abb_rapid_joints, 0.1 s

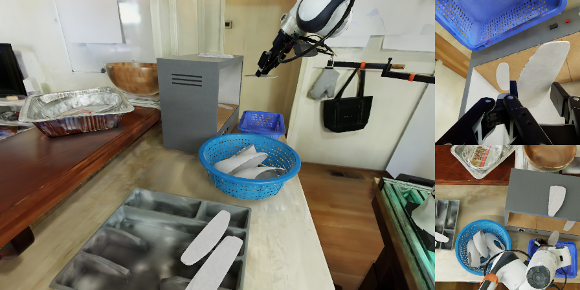R joints -21 -3 -4 -129 8 159 -11, 589 -263 292, 51 -18 -84, 34 94 1, 39. Camera 403 608 401, 35 -83 -44, -92 -40 4
MoveAbsJ [-20.7,-3.1,-3.7,-129.1,8.1,158.9,-11.0], vmax, fine, tool0;
g_MoveTo 39.4;

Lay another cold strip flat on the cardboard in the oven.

MoveAbsJ [-19.7,5.8,-3.2,-132.0,10.7,172.0,-11.5], vmax, fine, tool0;
g_MoveTo 28.3;
